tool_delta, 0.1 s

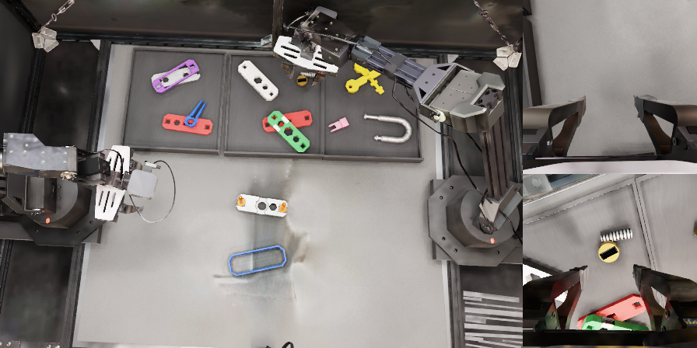R 102 1012 484, 0 100 0, 94 0 -35, 48. L -256 961 188, 34 94 -6, -17 0 -98, 51. Camera 1061, 0 97 23, 100 0 0

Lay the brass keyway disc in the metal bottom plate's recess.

R505498504500500500501 L500500500500500500501
